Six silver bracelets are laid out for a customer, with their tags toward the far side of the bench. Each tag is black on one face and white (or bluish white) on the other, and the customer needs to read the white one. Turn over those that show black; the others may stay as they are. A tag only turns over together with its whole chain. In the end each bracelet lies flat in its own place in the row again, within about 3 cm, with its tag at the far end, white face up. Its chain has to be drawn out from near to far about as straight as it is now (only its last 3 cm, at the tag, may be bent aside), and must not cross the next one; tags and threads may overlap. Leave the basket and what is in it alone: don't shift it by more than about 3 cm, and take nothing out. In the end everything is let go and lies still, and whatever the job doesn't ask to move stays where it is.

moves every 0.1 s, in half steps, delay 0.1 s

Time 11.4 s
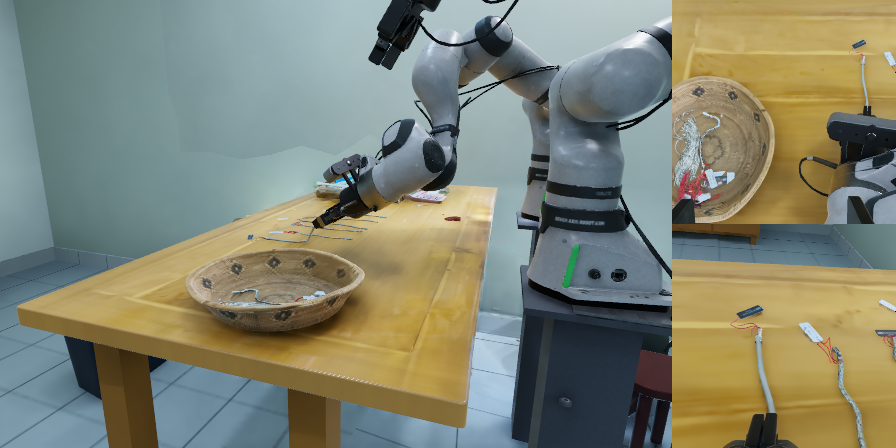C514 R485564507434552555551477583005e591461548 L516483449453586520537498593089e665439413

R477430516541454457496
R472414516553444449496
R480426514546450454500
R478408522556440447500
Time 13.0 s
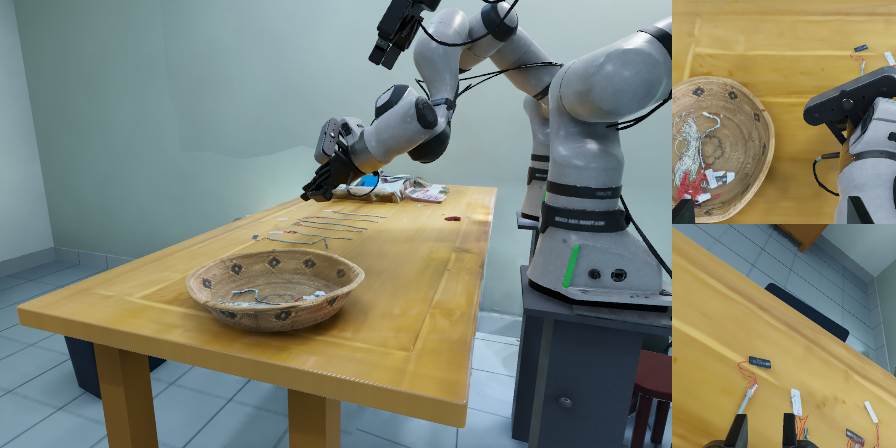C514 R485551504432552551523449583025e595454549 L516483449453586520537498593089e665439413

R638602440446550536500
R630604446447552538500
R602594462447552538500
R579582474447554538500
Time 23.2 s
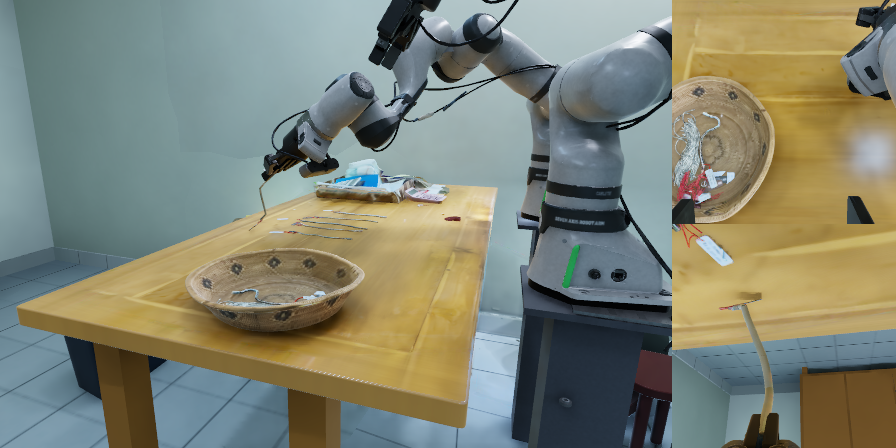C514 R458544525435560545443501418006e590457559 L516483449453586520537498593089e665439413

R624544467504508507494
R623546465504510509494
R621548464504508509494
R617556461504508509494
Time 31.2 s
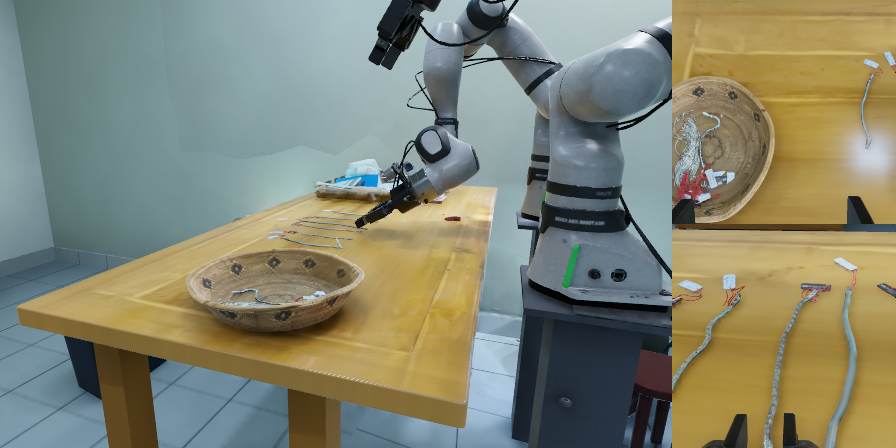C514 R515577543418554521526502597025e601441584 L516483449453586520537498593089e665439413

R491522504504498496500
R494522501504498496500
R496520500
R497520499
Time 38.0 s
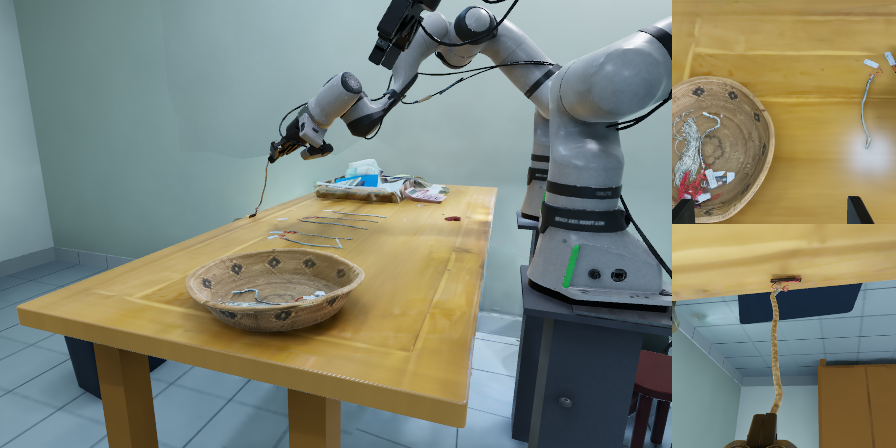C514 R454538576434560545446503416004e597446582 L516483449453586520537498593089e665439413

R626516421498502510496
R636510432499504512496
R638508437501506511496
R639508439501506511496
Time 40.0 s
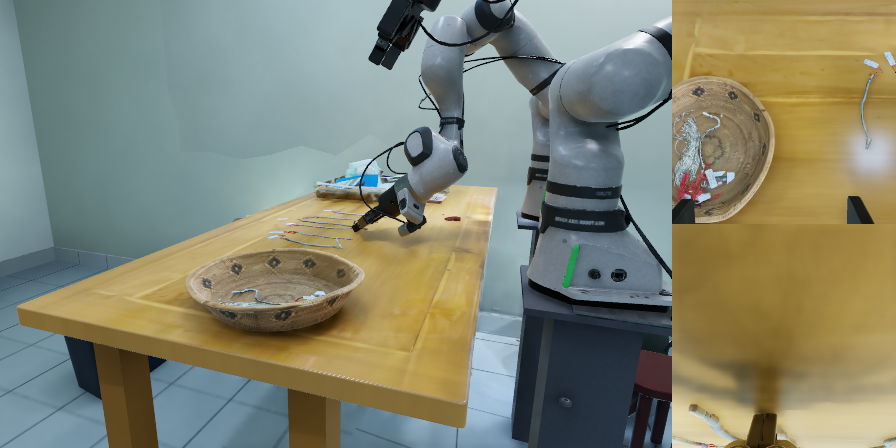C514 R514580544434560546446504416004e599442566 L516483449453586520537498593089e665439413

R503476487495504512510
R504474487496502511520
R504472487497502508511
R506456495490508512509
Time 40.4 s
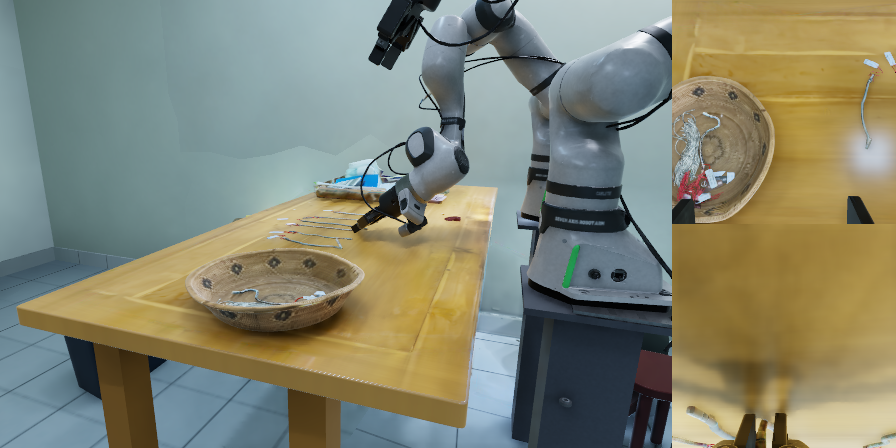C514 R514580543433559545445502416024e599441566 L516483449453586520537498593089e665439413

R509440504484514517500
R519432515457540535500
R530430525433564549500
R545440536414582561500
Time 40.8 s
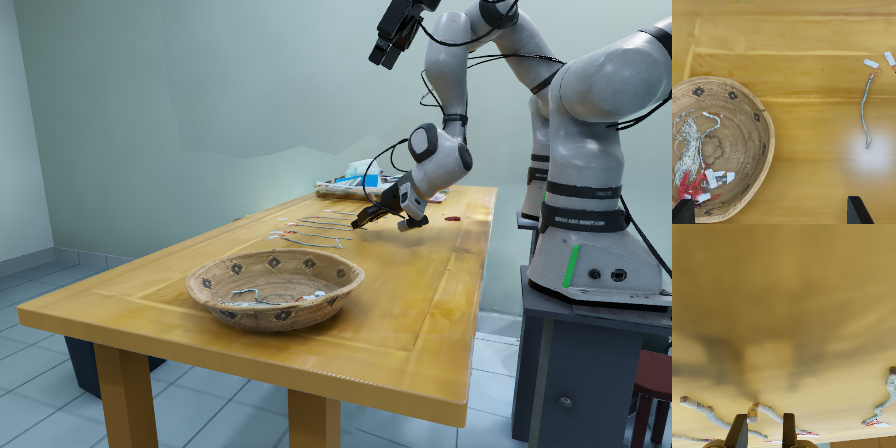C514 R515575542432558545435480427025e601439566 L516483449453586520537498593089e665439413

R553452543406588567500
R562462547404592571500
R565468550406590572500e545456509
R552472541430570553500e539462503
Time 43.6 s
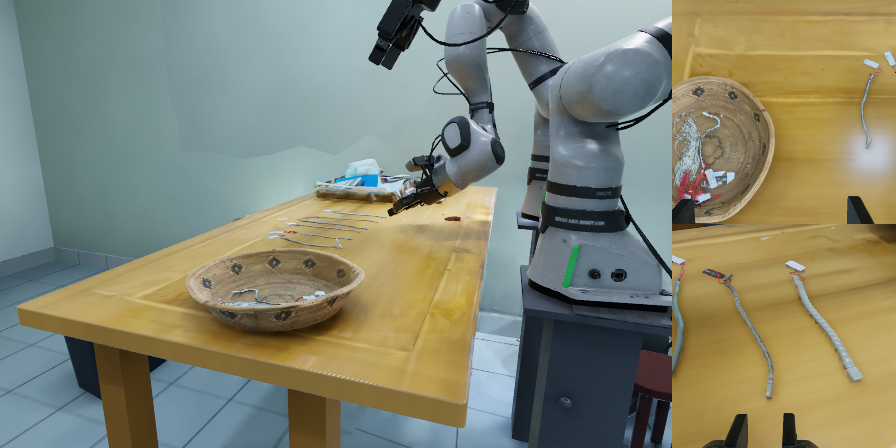C514 R543572561438555556567500574025e610430575 L516483449453586520537498593089e665439413

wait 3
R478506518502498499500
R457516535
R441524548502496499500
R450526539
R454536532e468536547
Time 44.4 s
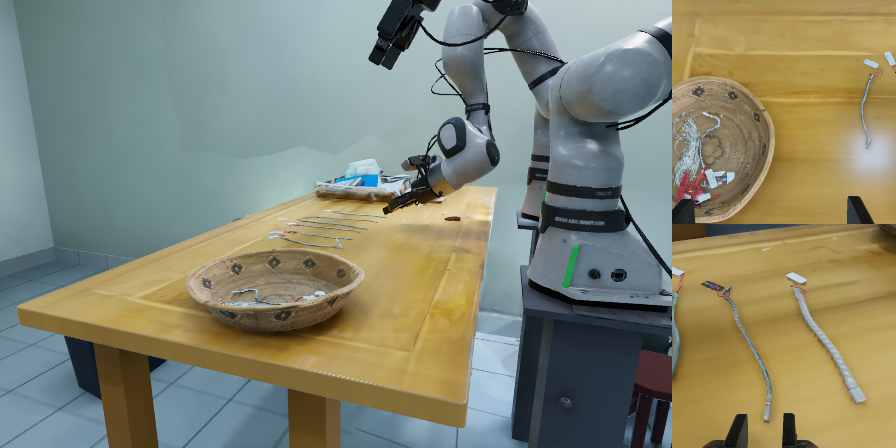C514 R537572567436552556566501575025e609431578 L516483449453586520537498593089e665439413

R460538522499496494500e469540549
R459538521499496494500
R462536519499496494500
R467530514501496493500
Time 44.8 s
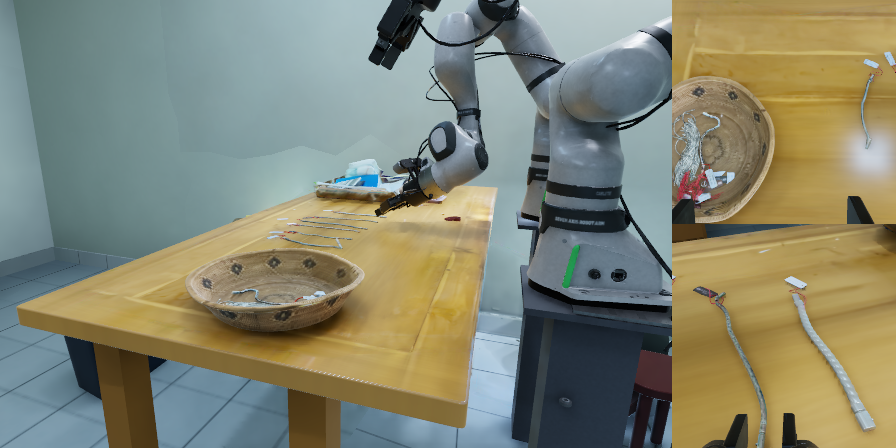C514 R533575571436553555566502575025e607434582 L516483449453586520537498593089e665439413

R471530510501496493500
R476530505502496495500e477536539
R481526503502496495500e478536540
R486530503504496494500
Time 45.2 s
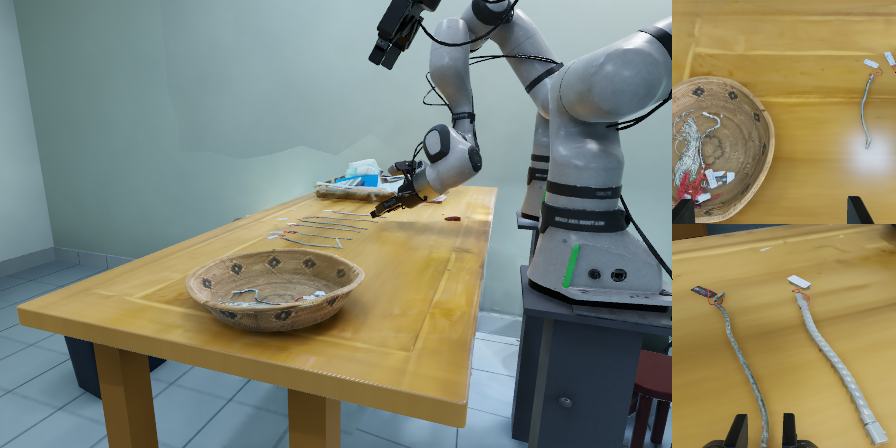C514 R531576572435553555566502575025e605436585 L516483449453586520537498593089e665439413

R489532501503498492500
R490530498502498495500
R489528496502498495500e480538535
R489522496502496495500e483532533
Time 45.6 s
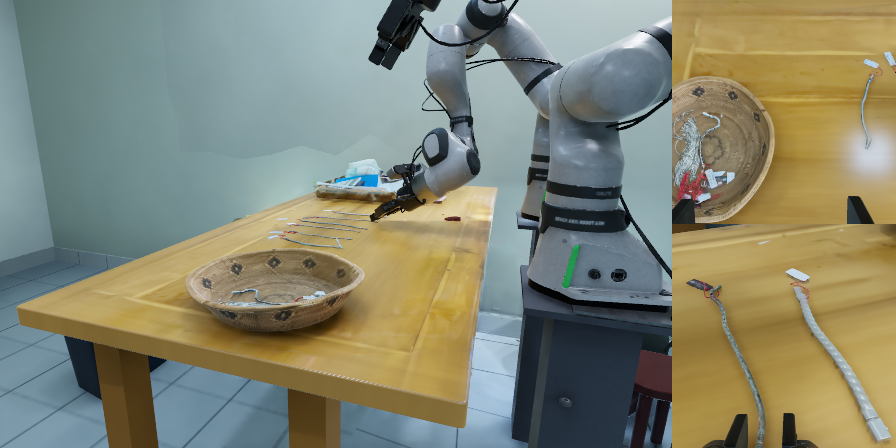C514 R531579572436553555566502575025e604439588 L516483449453586520537498593089e665439413

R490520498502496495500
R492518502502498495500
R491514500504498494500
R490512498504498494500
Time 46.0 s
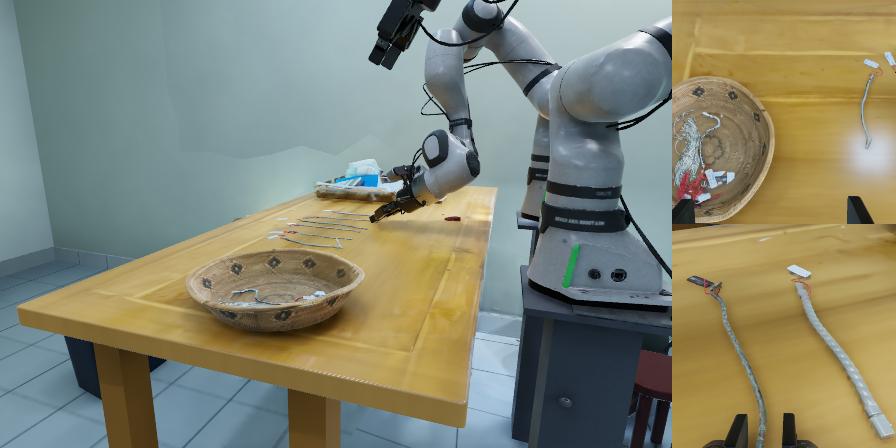C514 R530580572436554555566502575025e603441591 L516483449453586520537498593089e665439413

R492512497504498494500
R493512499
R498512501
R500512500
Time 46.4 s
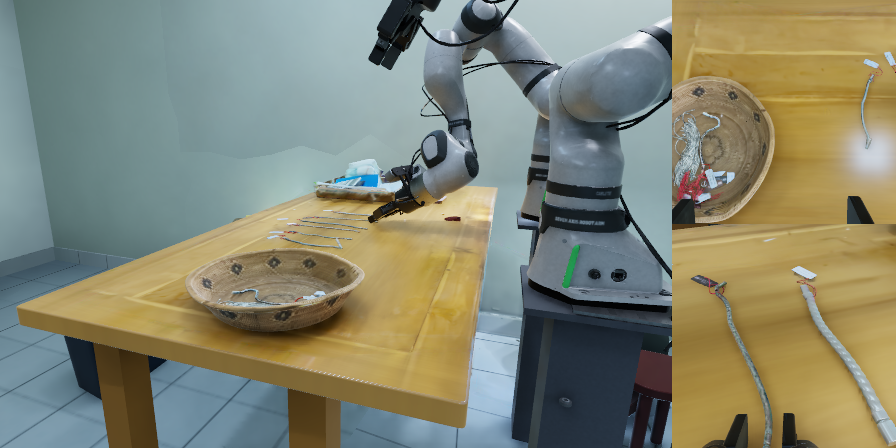C514 R529580572436553555565500576025e602442591 L516483449453586520537498593089e665439413

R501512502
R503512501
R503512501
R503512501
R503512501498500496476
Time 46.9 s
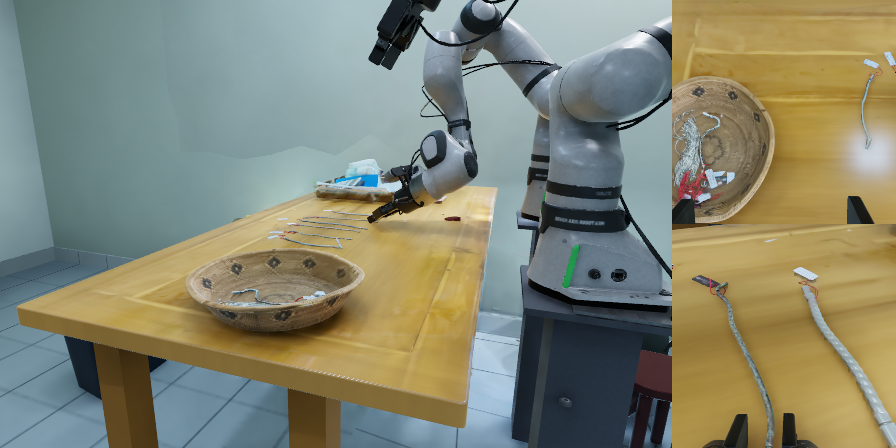C514 R529580572436553555565500576023e602442591 L516483449453586520537498593089e665439413

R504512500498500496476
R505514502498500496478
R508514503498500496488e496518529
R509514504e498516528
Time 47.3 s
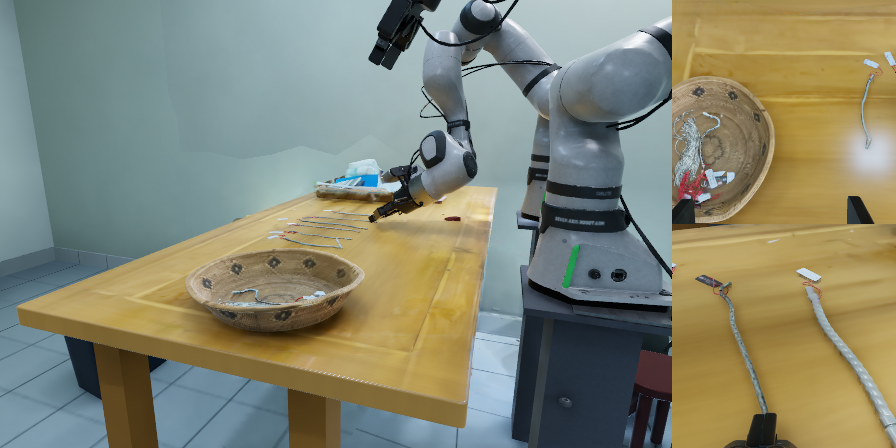C514 R528580572436553555565500576004e602443592 L516483449453586520537498593089e665439413

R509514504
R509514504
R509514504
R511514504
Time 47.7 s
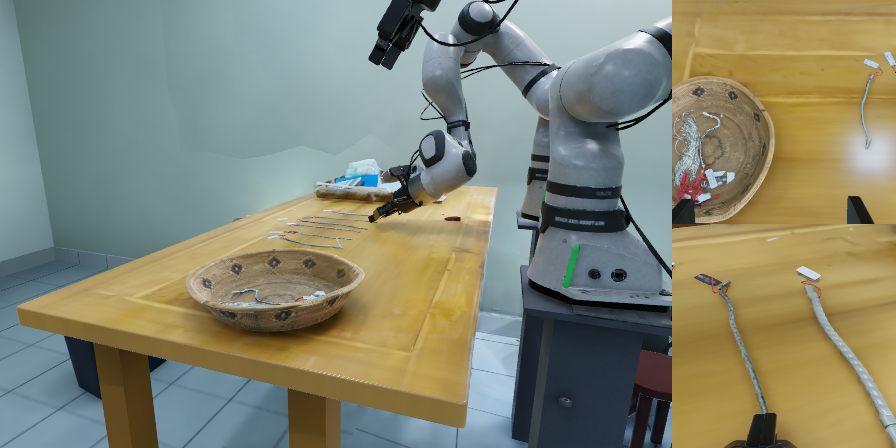C514 R528580572436554555565500576004e602443594 L516483449453586520537498593089e665439413

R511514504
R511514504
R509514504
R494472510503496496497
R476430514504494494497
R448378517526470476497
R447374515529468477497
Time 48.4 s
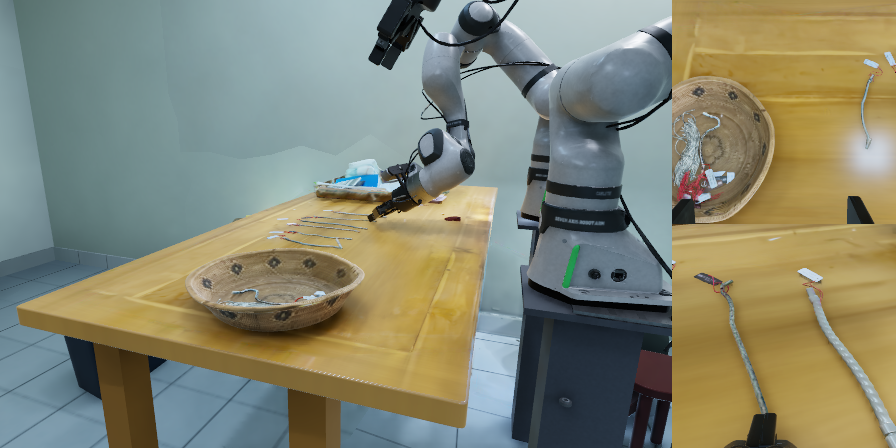C514 R524575573437557553560491580004e606439595 L516483449453586520537498593089e665439413

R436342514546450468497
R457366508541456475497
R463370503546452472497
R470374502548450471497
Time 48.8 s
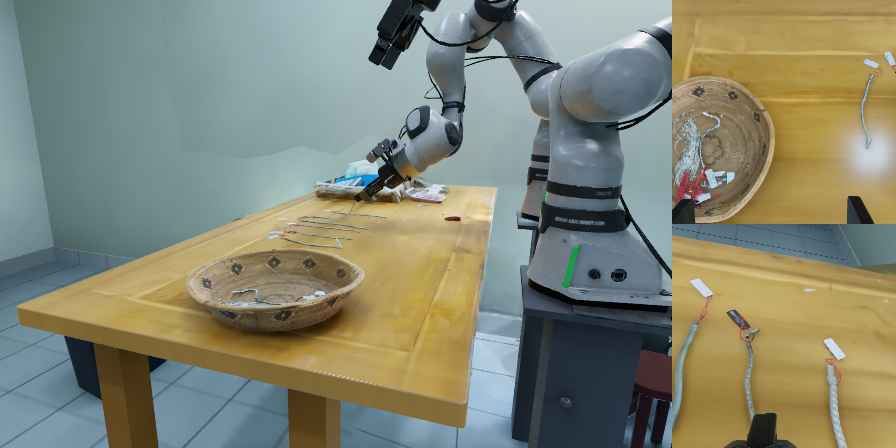C514 R515559575434557549536467587003e616429592 L516483449453586520537498593089e665439413

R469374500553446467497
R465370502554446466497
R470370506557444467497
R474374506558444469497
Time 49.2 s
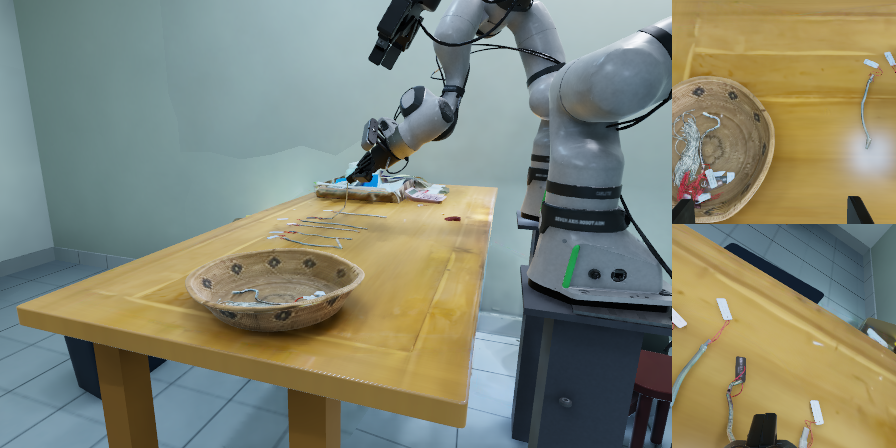C514 R509546576432557546508444582003e623423587 L516483449453586520537498593089e665439413

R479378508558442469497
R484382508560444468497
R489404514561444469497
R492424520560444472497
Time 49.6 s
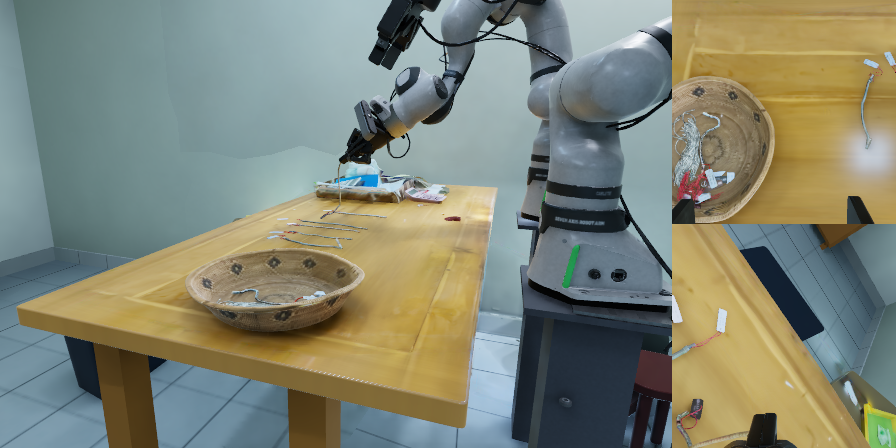C514 R505532578429557541474424560003e631418582 L516483449453586520537498593089e665439413

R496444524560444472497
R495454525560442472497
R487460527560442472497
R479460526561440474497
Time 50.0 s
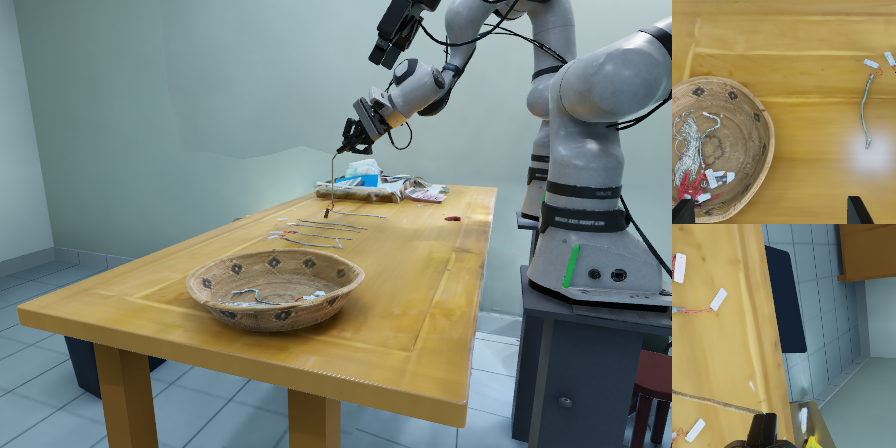C514 R503528583427557538448418525004e634416581 L516483449453586520537498593089e665439413

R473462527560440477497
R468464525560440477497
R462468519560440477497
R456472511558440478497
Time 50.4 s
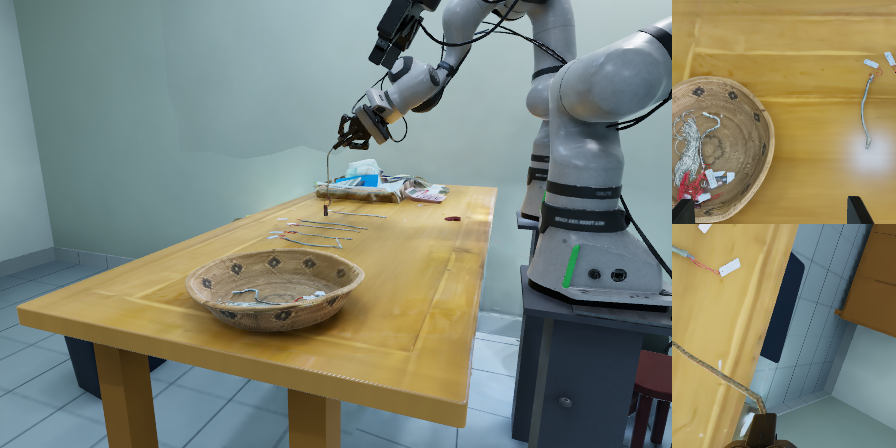C514 R499524589424556533436427477004e633417584 L516483449453586520537498593089e665439413

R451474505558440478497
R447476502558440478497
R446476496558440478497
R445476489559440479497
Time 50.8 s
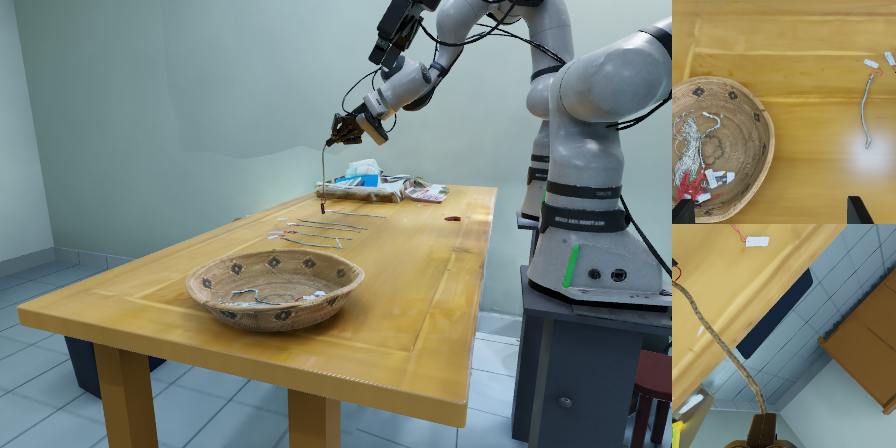C514 R493523593423557529438446443004e631418587 L516483449453586520537498593089e665439413

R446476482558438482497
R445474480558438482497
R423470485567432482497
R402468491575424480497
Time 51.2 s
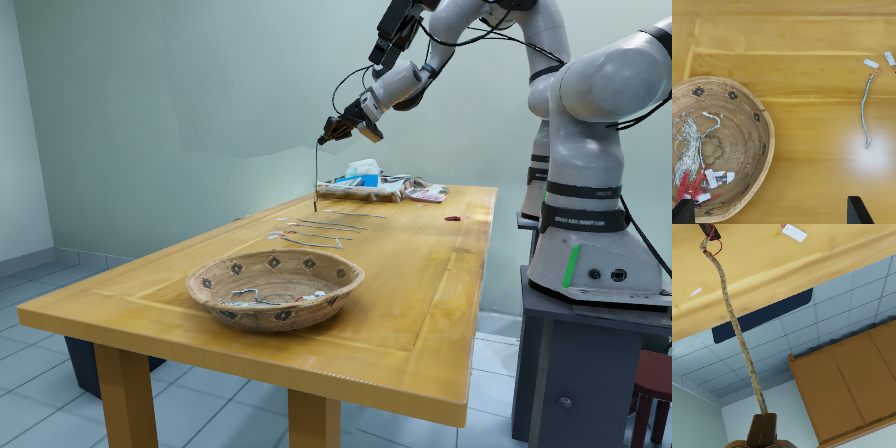C514 R487522595422557524456476414004e626422591 L516483449453586520537498593089e665439413

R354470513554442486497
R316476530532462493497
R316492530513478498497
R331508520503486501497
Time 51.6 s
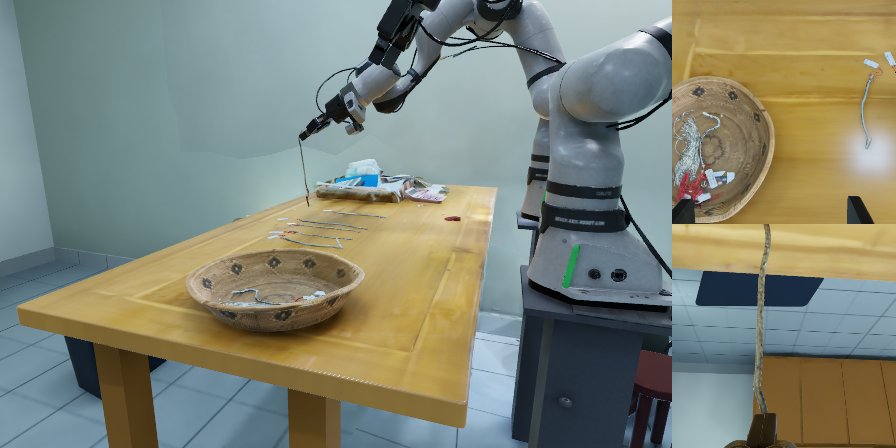C514 R467519603422558522474501403004e616430594 L516483449453586520537498593089e665439413

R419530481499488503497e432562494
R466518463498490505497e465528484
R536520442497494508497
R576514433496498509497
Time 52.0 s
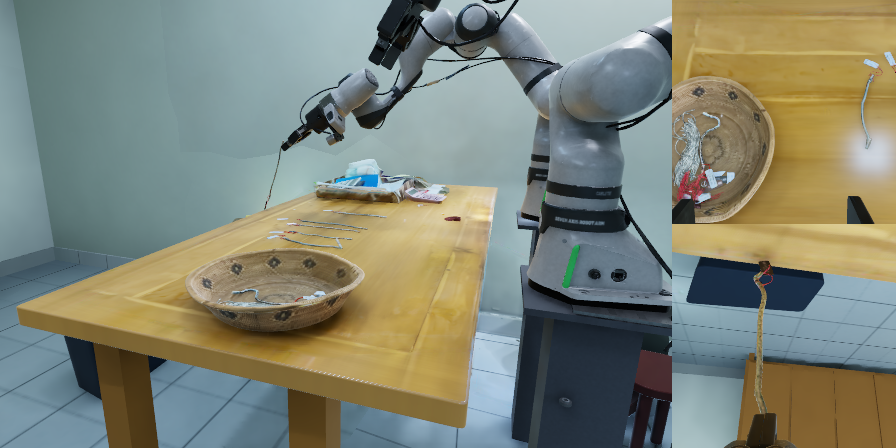C514 R459529604422559519479504402003e607440597 L516483449453586520537498593089e665439413

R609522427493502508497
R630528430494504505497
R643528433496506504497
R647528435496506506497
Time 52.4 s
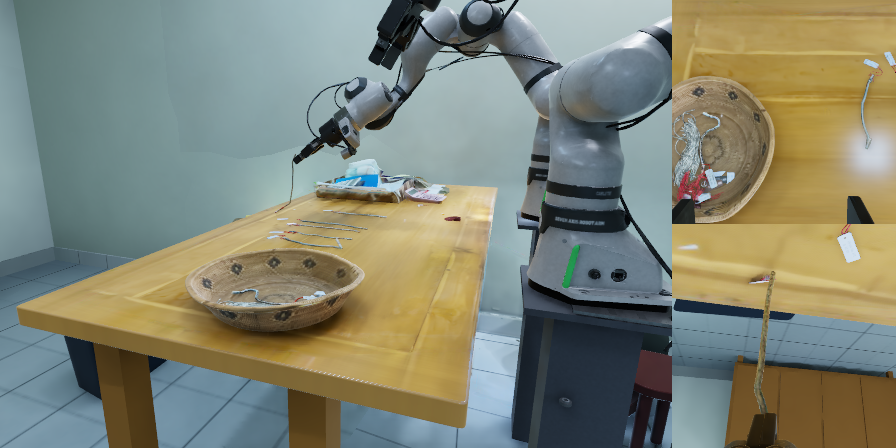C514 R473540595421559516481502402003e610436597 L516483449453586520537498593089e665439413

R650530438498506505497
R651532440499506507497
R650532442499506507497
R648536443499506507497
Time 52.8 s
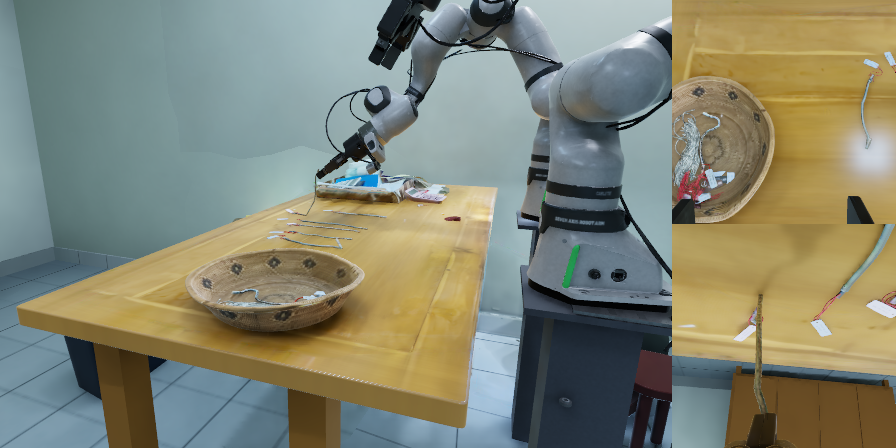C514 R495553586422560516481502402003e616430596 L516483449453586520537498593089e665439413

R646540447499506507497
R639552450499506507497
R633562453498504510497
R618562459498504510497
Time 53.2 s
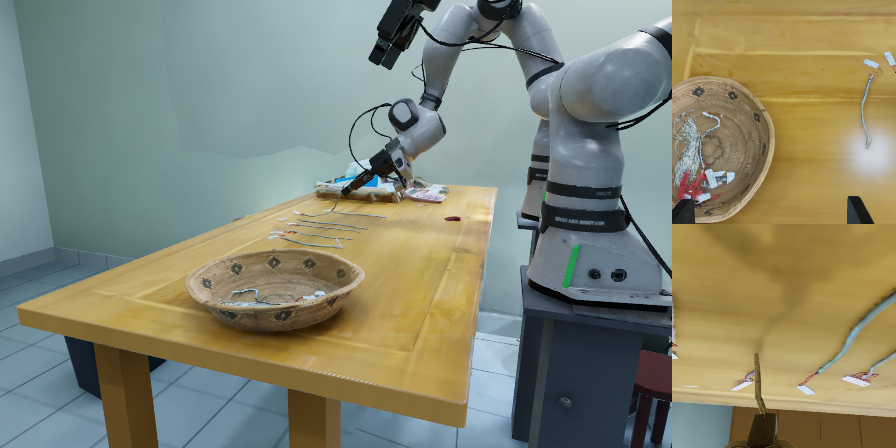C514 R514565579422560518480503402003e617429595 L516483449453586520537498593089e665439413

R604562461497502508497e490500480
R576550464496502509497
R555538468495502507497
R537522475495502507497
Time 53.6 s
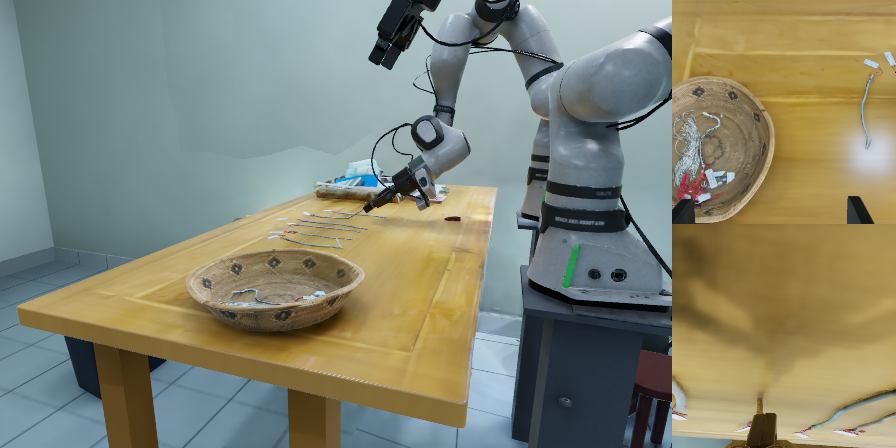C514 R526575575422560518479503402003e616430595 L516483449453586520537498593089e665439413

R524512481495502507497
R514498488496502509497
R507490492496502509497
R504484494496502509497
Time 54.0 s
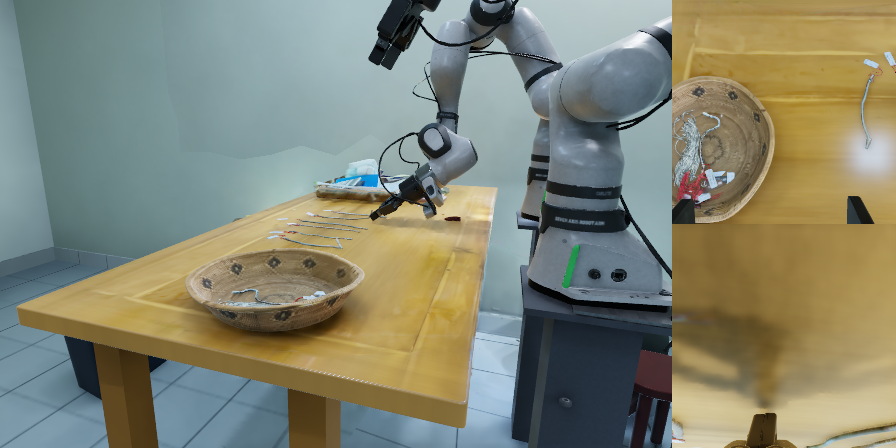C514 R529579574422560519479503402003e613432596 L516483449453586520537498593089e665439413

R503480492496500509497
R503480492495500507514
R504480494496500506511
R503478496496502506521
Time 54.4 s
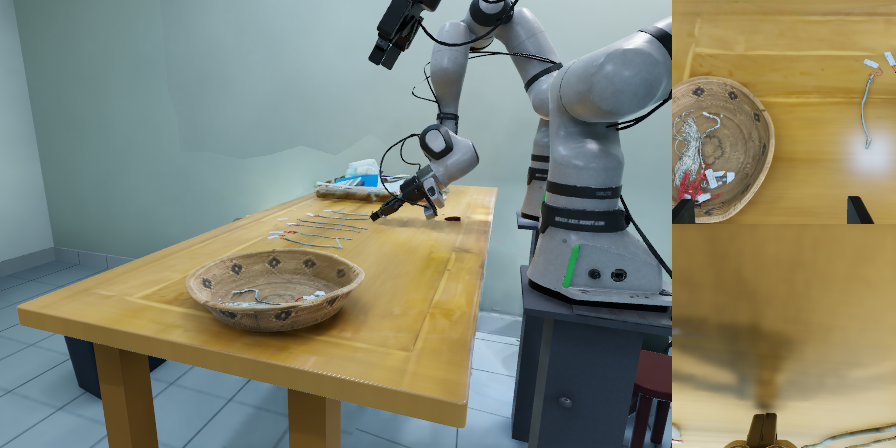C514 R530579573421558518480502402013e613432595 L516483449453586520537498593089e665439413

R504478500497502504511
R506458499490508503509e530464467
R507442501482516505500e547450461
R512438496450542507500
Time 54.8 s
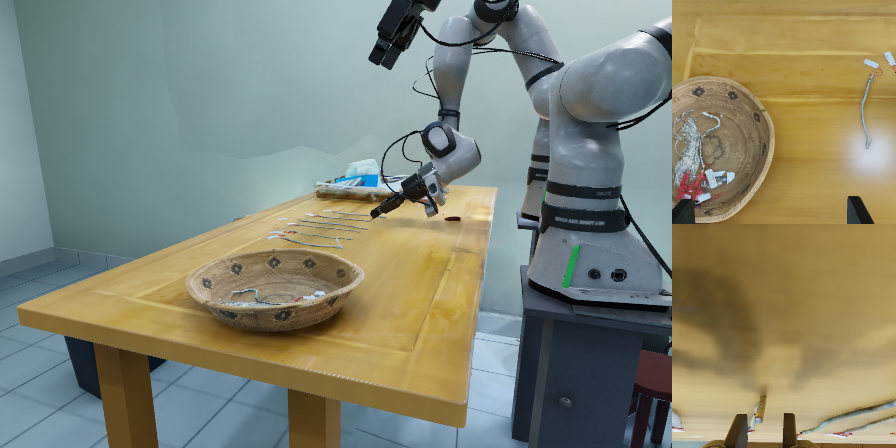C514 R529573572419556518474494404025e617428591 L516483449453586520537498593089e665439413

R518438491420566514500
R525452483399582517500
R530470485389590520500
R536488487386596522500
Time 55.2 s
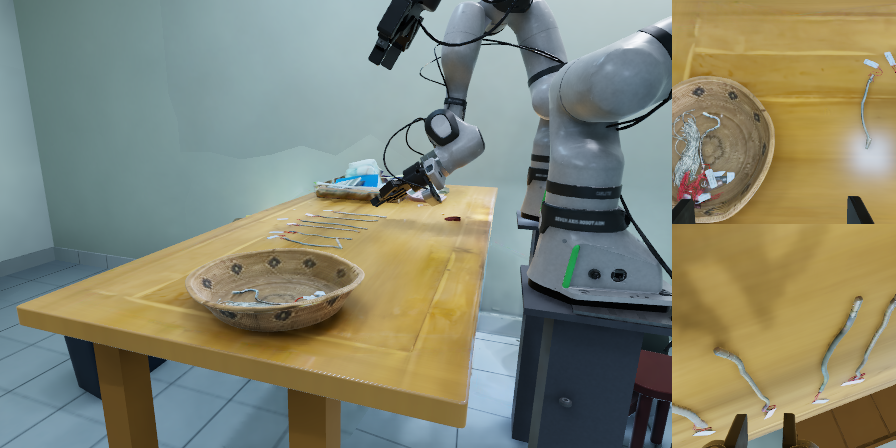C514 R532565569420556521445448435025e623423588 L516483449453586520537498593089e665439413

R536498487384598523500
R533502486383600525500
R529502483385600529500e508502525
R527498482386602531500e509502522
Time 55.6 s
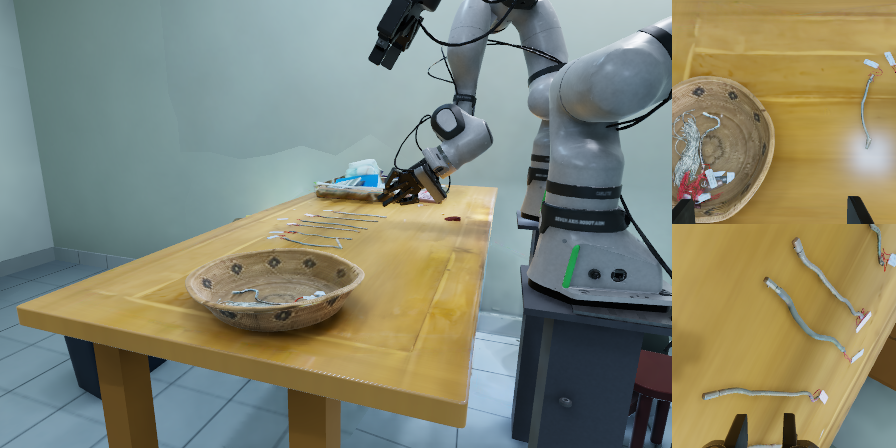C514 R537565567423559525438421496025e625421588 L516483449453586520537498593089e665439413

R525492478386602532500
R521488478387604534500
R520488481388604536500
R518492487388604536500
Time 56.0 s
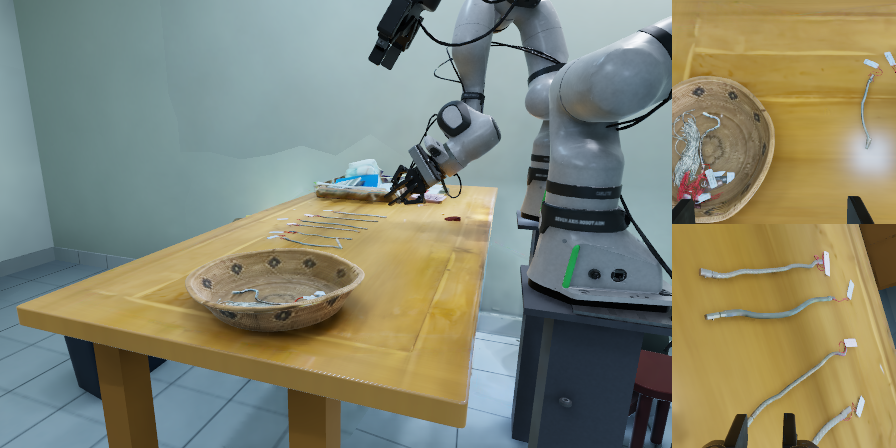C514 R541563563426560529470431566025e627421590 L516483449453586520537498593089e665439413

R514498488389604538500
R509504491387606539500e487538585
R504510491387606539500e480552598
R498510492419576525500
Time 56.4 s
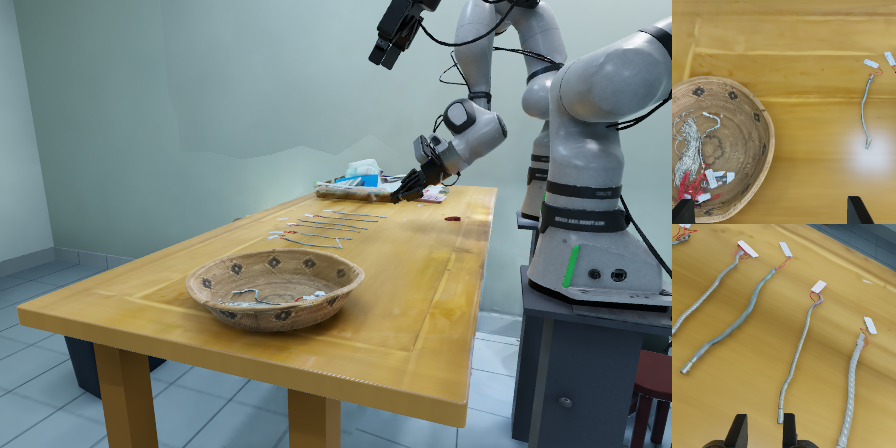C514 R544562562428561533524478594025e627422594 L516483449453586520537498593089e665439413

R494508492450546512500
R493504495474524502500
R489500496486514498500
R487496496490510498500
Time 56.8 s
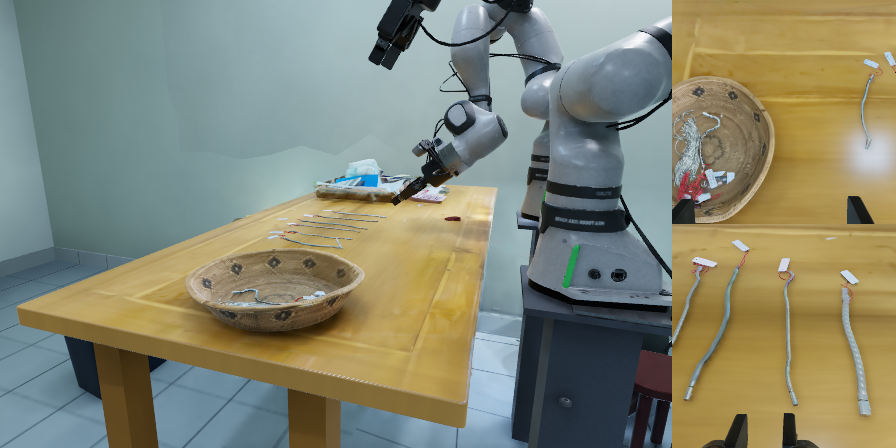C514 R545564562430563533541498591025e626426600 L516483449453586520537498593089e665439413

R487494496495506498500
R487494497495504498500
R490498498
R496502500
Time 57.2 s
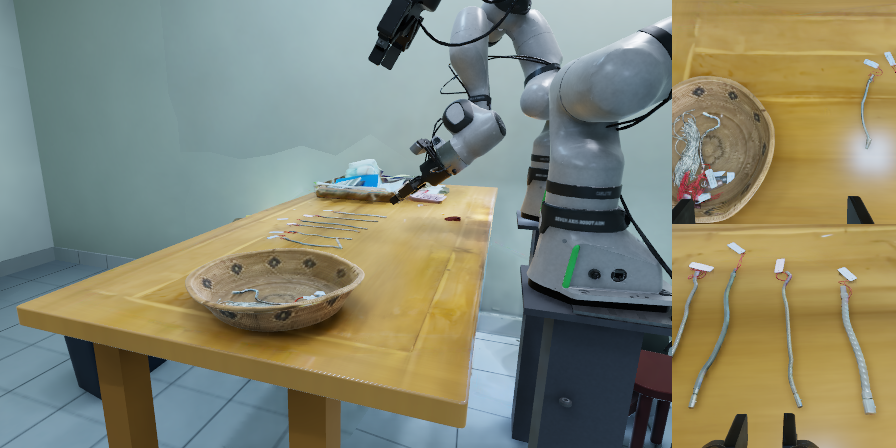C514 R543563561430563534544501590025e625427602 L516483449453586520537498593089e665439413

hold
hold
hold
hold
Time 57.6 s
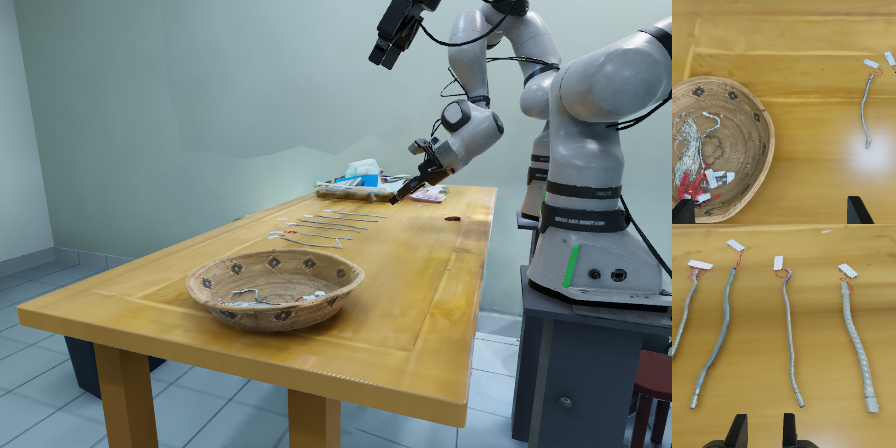C514 R543564561431565533544501590025e625428604 L516483449453586520537498593089e665439413

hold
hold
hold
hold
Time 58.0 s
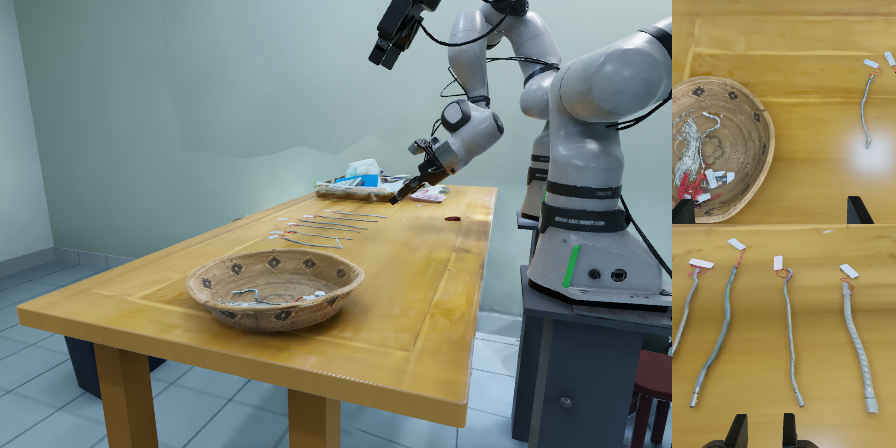C514 R543563561431564533543500590025e625428604 L516483449453586520537498593089e665439413

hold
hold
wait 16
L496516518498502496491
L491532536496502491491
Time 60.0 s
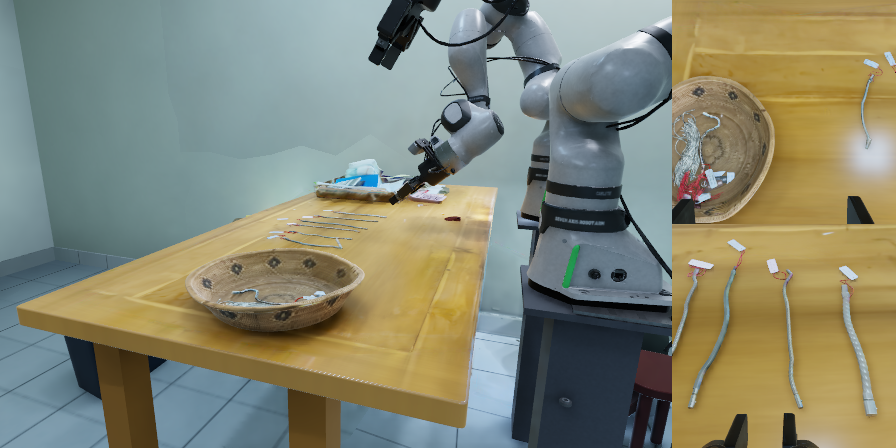C514 R543564561431564533543499590025e625427603 L516484449454586520537498593087e664438413

L485558559493504486484
L477580579491506482491
L471602593492506479484
L466620602491506478491
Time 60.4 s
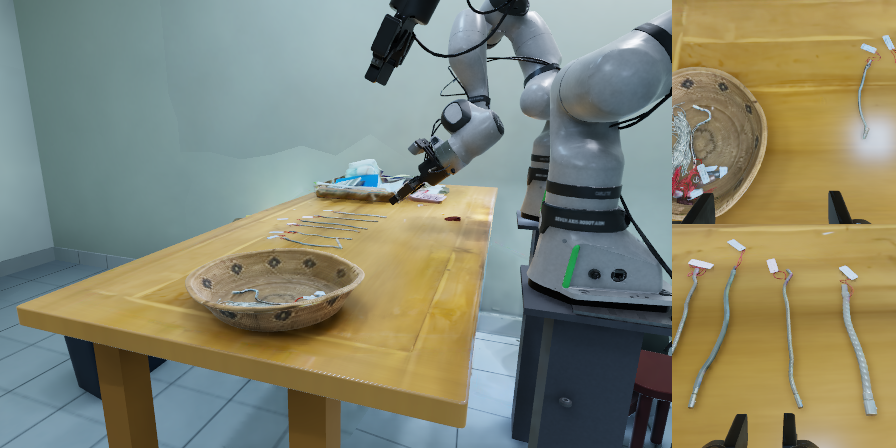C514 R543564561431564533543500590025e625427603 L515492457460590517540501592068e657431414

L464638607492506475484
L464648612491506473490
L462658615490506471484
L459662619488506472491
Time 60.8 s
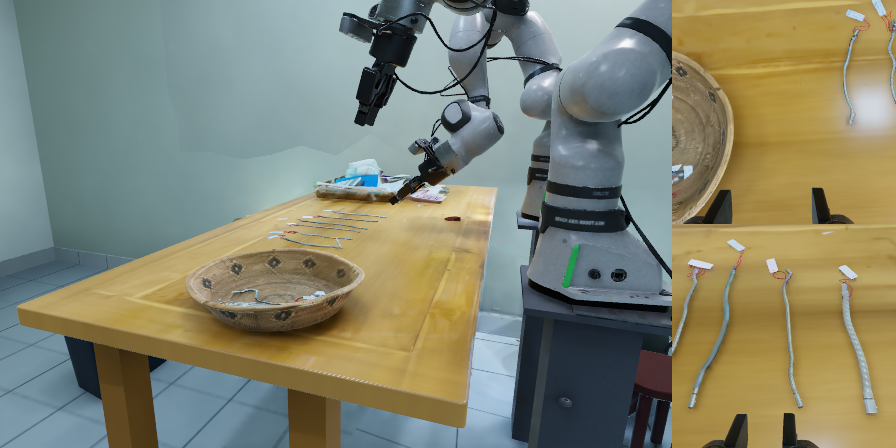C514 R543564561431564533544500590025e625427603 L511515472472595512544502590045e634417422

L458666622488506472485
L456672623490506471491
L455672619490506471485
L455672615489506474491
